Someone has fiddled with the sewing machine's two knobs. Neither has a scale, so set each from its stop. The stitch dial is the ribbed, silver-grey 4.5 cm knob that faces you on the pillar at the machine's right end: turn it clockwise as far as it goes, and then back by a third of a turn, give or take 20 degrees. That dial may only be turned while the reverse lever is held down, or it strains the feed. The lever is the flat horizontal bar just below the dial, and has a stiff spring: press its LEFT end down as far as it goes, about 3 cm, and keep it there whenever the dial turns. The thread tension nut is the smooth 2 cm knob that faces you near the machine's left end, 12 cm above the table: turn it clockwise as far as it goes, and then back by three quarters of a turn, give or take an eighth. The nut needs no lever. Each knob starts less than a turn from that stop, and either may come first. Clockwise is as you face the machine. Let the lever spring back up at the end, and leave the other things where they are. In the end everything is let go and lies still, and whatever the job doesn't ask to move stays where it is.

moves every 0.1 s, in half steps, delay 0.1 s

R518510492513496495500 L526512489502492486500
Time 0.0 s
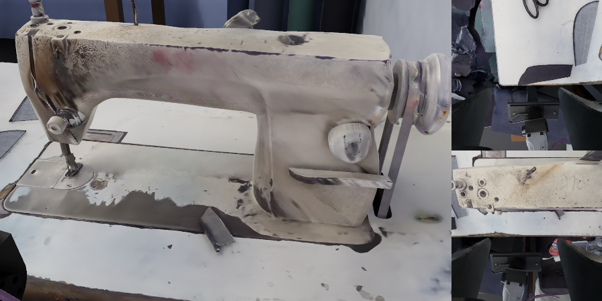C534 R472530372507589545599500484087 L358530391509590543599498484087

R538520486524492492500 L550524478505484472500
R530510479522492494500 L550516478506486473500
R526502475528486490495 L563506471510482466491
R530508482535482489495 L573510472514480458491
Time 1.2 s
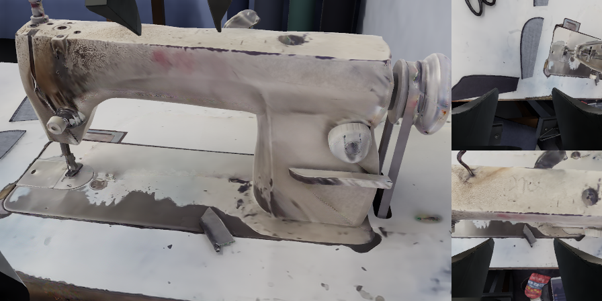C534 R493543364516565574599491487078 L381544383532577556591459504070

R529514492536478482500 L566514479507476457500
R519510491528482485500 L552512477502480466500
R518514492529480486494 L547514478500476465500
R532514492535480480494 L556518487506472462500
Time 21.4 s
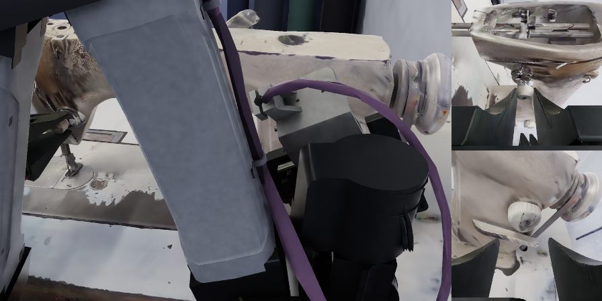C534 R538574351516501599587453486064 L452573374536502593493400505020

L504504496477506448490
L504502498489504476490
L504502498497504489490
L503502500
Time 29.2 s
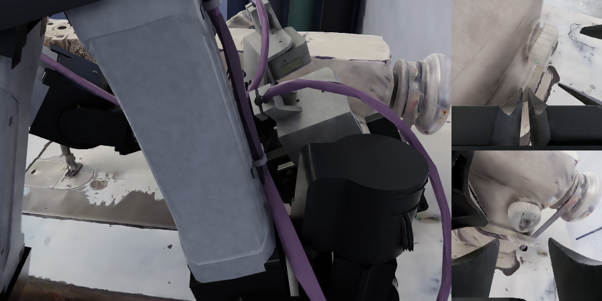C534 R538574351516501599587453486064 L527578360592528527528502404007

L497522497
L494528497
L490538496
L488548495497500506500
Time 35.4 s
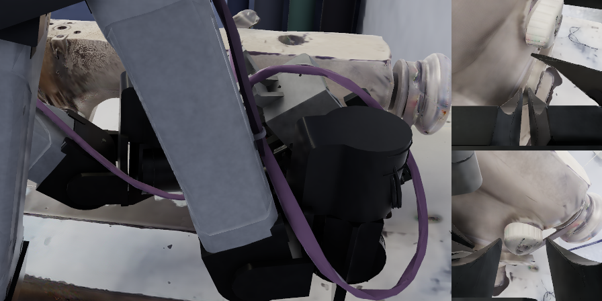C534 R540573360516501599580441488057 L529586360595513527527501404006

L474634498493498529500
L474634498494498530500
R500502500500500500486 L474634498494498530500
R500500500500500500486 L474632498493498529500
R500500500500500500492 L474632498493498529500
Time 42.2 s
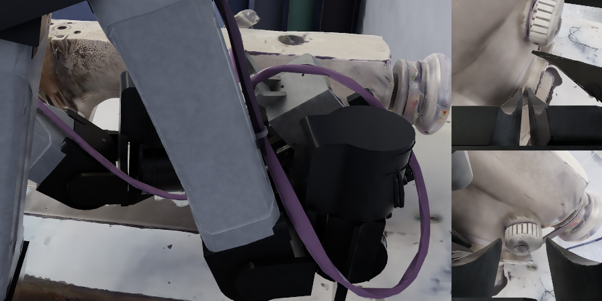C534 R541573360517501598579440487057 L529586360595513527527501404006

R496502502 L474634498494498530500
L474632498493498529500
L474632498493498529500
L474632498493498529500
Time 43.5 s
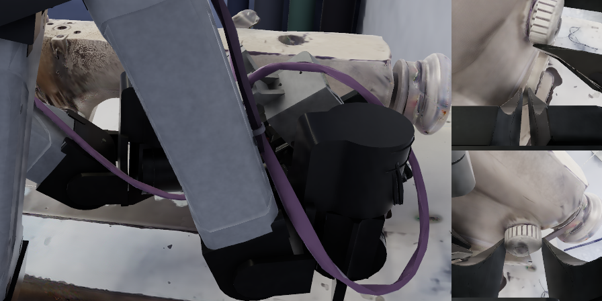C534 R541573360518501598579440487045 L529586360595513527527501404006

R497504500 L474634498494498530500
R497504500 L474632498493498529500
R497504500504498528490 L474634498493498529500
R497504500508498556490 L474634498494498530500
R497504500513498580490 L474632498494498530500
R497500500513498591490 L474632498493498529500
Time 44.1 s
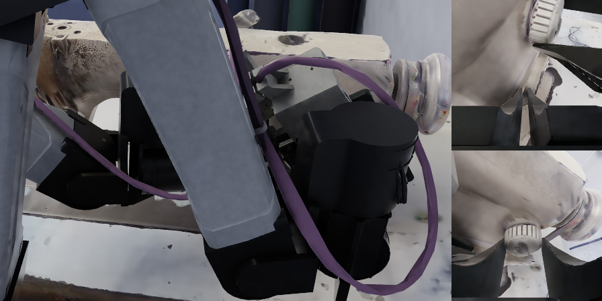C534 R541573360517501598585449486045 L529586360595513527527501404006

R497502500515498599490 L474634498493498529500
R497502500516498600490 L474634498494498530500
R497502500515498601490 L474634498494498530500
R497500500517498603490 L474632498493498529500
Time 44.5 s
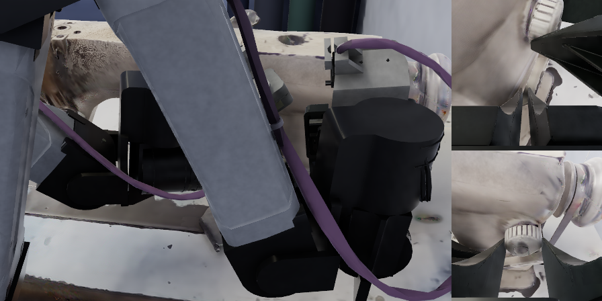C534 R540574360517502599598491483045 L529586360595513527527501404006

R497500500517498603490 L474632498494498530500
R497500500517498603490 L474632498494498530500
R497498500515498604490 L474632498493498529500
R497498500515498601490 L474632498493498529500
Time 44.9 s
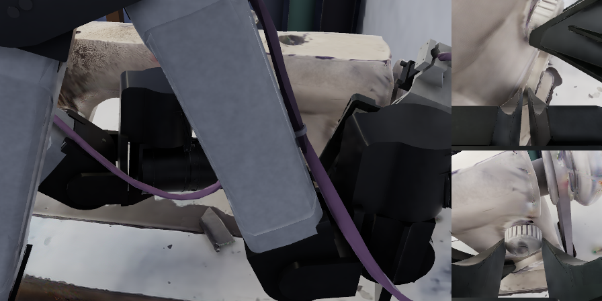C534 R539575361517502599591538484045 L529586360595513527527501404006

R497498500515498601490 L474634498494498530500
R499498501515498601490 L474634498494498530500
R499496501515498601490 L474632498493498529500
R500496500516498600490 L474632498493498529500
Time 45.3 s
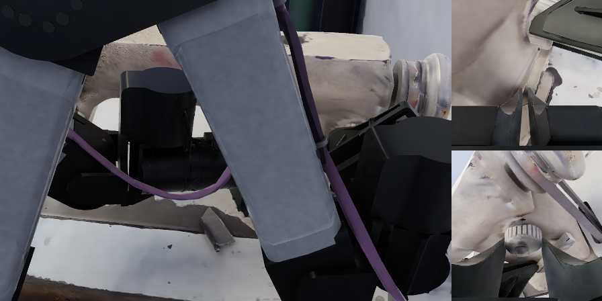C534 R538575361517502599563577488045 L529586360595513527527501404006

R500496500516498600490 L474632498494498530500
R500496500516496600490 L474634498494498530500
R501496501515496599490 L474634498494498530500
R503496500516494597490 L474632498493498529500
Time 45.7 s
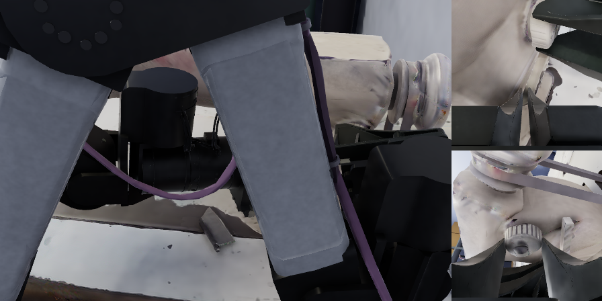C534 R537575361517502598520598495045 L529586360595513527527501404006

R503496500516494594490 L474632498493498529500
R503496500518494596490 L474634498494498530500
R504496501513496575490 L474632498494498530500
R500500500500500500490 L474632498494498530500
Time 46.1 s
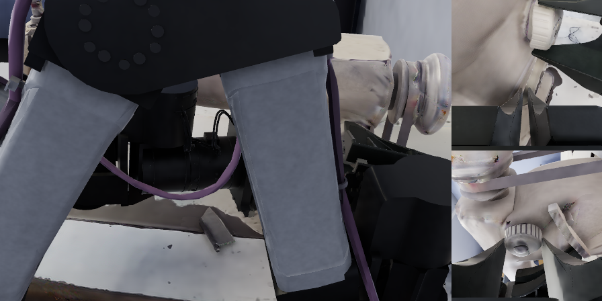C534 R535574361516500599479598503045 L529586360595513527527501404006

R500500500500500500490 L474634498494498530500
L474632498493498529500
L474634498493498529500
R500500500495500468490 L474632498494498530500
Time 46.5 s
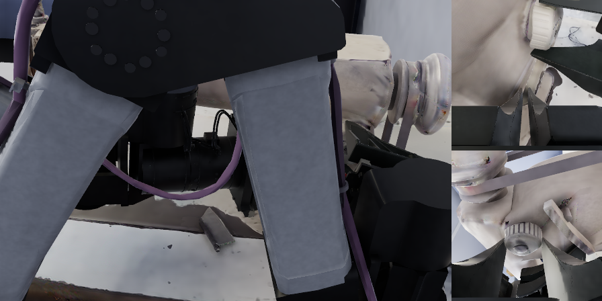C534 R535574361515500599474597504045 L529586360595513527527501404006

R500500500491500437490 L474632498494498530500
R500500500487500409490 L474632498493498529500
R500500500483500392490 L474632498493498529500
R500500500482500385490 L474634498494498530500
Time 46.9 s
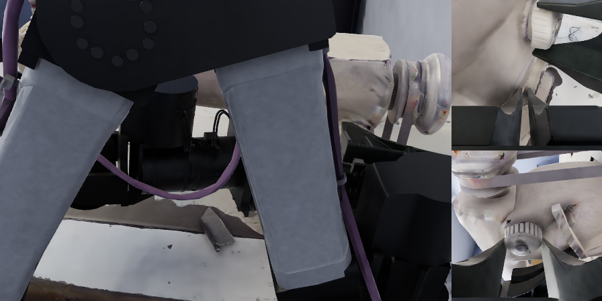C534 R535575361516501599490599501045 L529586360595513527527501404006

R499500501481498379490 L474634498494498530500
R499498501483498378490 L474632498493498529500
R497498500481496379490 L474632498493498529500
R496498502481496379490 L474634498494498530500
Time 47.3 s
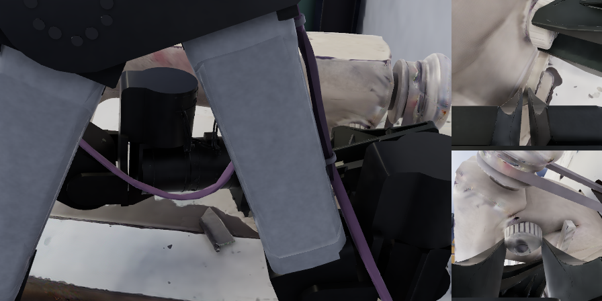C534 R537576361517501598545589491045 L529586360595513527527501404006

R496498502481496379490 L474632498494498530500
R496498502480496380490 L474632498493498529500
R493498502481496382490 L474632498493498529500
R493498502480494383490 L474634498494498530500
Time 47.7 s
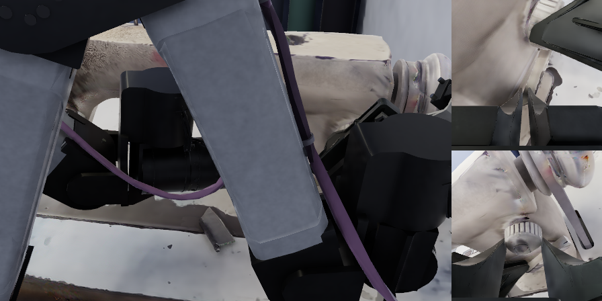C534 R538576360519502598584551483045 L529586360595513527527501404006

R493498502480494386490 L474634498494498530500
R492498503482494387490 L474632498493498529500
R490500502482494387490 L474632498493498529500
R490500502486494418490 L474634498494498530500
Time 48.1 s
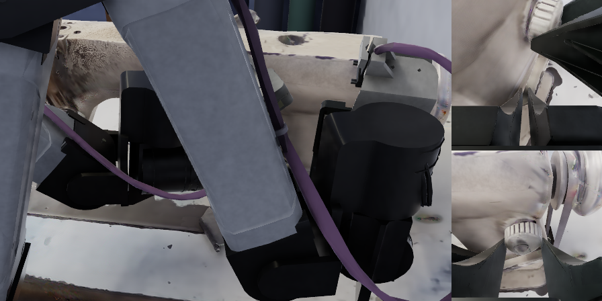C534 R540575360520501598598498480045 L529586360595513527527501404006

R489500503491494451490 L474632498494498530500
R489502503495494473522 L474634498494498530500
R489502503497494486522 L474634498493498529500
R490500502498494490517 L474632498493498529500
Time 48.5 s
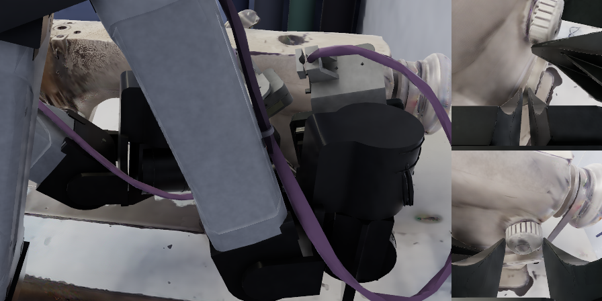C534 R539575360519501598595474482056 L529586360595513527527501404006

R504492501498500490500 L474634498494498530500
R506492500500502492500 L474634498494498530500
R506492500 L474634498493498529500
R506492500 L474634498494498530500
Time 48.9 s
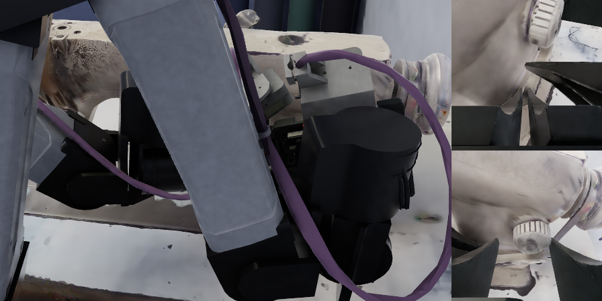C534 R538575360516502599595471485065 L529586360595513527527501404006

R506494500 L474632498494498530500
R506494500 L474632498493498529500
R506494500 L474634498494498530500
R506496500 L474634498494498530500
R504496498 L474632498493498529500
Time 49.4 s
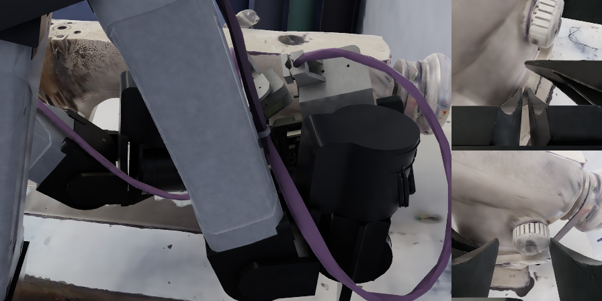C534 R538575360516501599594470485065 L529586360595513527527501404006

R503498500 L474632498493498529500
R503498500 L474634498494498530500
R503498500 L474634498494498530500
L474632498493498529500
L474632498493498529500
R504498484 L473608497494498530500
R507496469 L470584497494498530500
R503496456 L473554497493498529500
R499496448 L477528498494498527500
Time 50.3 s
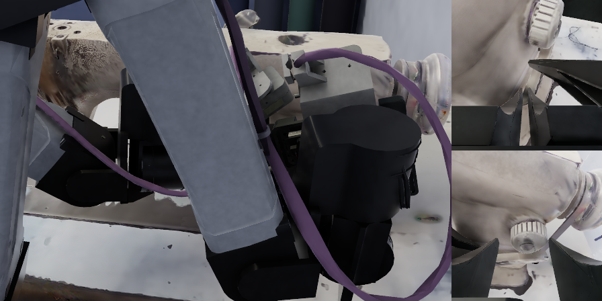C534 R539574359518501598594469483065 L528585360595515527527501404006

R493498461 L481536496494498524500
R489502471500494503500 L489522498495498520500
R486504476500494506500 L494502497496498519500
R489504474500496506500 L497476497496498516500
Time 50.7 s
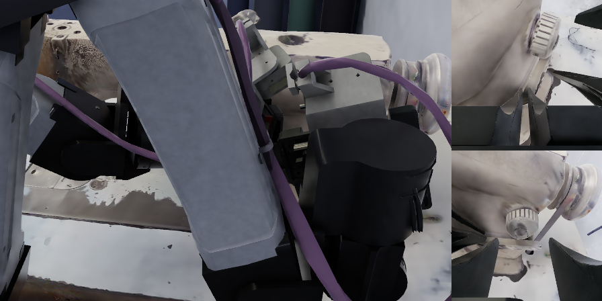C534 R539573353518501598593468483065 L528581360594520527527501404006

R489504479 L474462492498498511500
R491506486 L453454486499498507500
R491506489 L454454485
R493506490 L446448482501498499516
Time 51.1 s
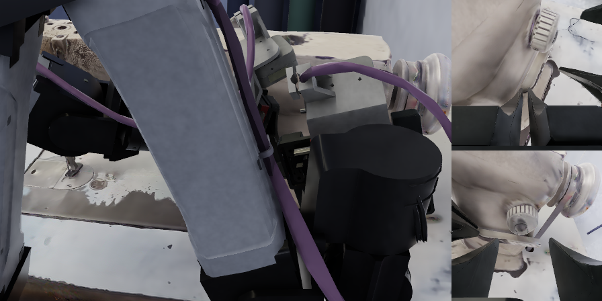C534 R539573352517501599593468484065 L523581359592530526527502404006

R493506490 L444418481502498489516
R493506490 L447390481505498483509
R494506492 L463376484505498480500
R493506496 L470388486505498480521
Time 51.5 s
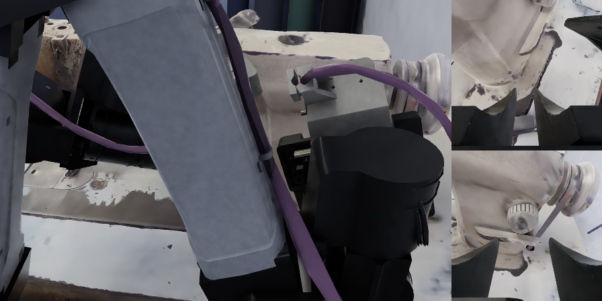C534 R539573351517501599594469484065 L512584357590536526527502404022

R496504499 L474408487504498481522
L477422490504498484512
L481424491504498484500
L487418491504498484500
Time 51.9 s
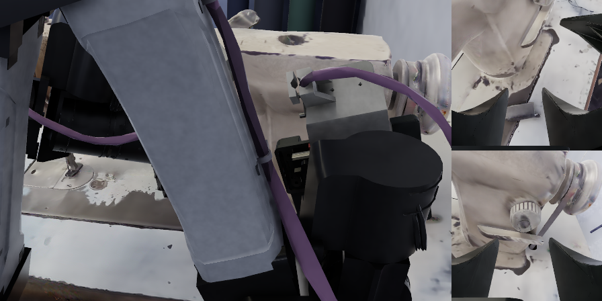C534 R538574350516501599594470485065 L507581355590535526527502404044

L488412492504498481500
L490412493504498481500
L490416493505498483500
L493418493504498484500
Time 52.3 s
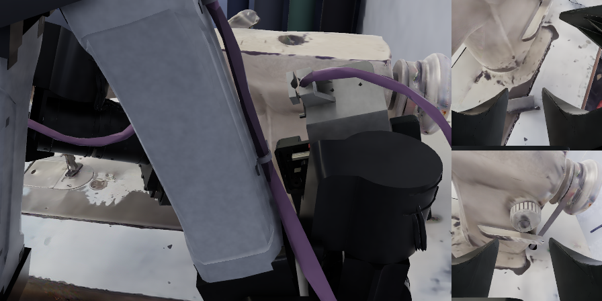C534 R538574350516501599594470485065 L504580355590535526527502404044

L497420494505498483500
L501420496504498481500
L504422496505498483500
L506422497504498484500
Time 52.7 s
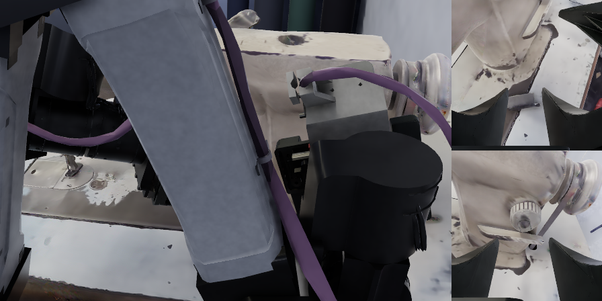C534 R538574350516501599594470485065 L503580354590535526527502404044

L506422497504498484500
L506422497504498484500
L506428497504498484500
L506452497502498489500
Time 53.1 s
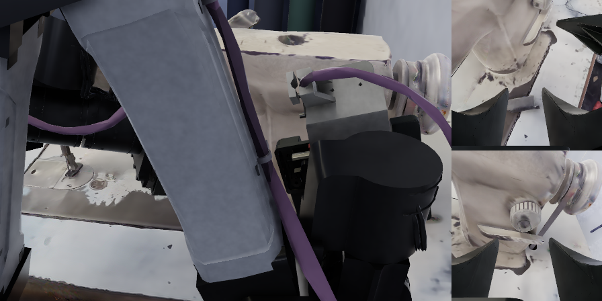C534 R538574350516501599594470485065 L503575355591531526527502404044

L504478498
L503496500
hold
hold
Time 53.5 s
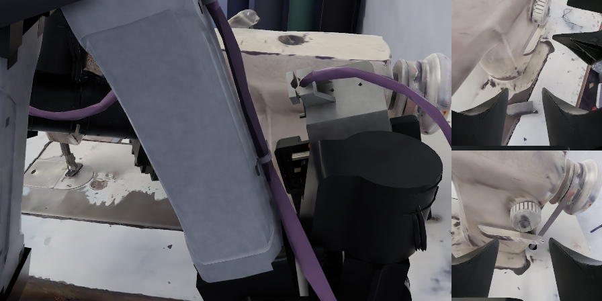C534 R538574350516501599594470485065 L503571354592528527528502404044

hold
hold
hold
hold
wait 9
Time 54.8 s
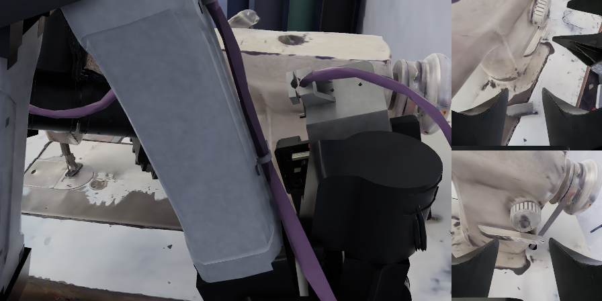C534 R538574350516501599594470485065 L503570354592527527528502404044

hold
hold
hold
hold
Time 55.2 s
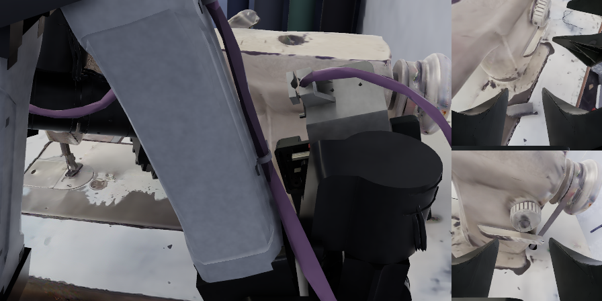C534 R538574350516501599594470485065 L503570354592527527528502404044

hold
hold
hold
hold
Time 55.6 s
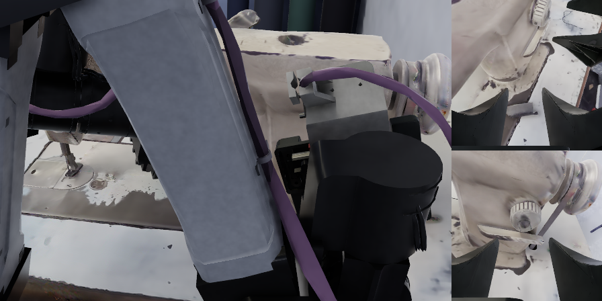C534 R538574350516501599594470485065 L503570354592527527528502404044

done
